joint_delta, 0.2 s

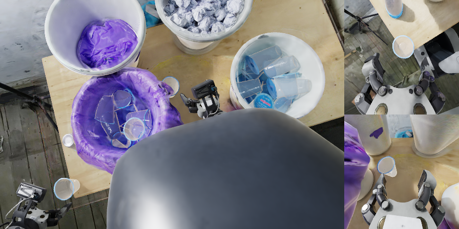R joints -106 -65 63 -121 -74 22 21, 371 -108 119, 87 26 -42, 24 -97 -11, 93. L joints 30 38 27 -128 42 -13 3, 122 423 132, 43 -25 -87, -49 -87 0, 100. Camera 177 17 957, 15 -4 -99, -24 -97 0

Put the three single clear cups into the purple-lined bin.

R503503497511506480487499 L501499500500499499500501
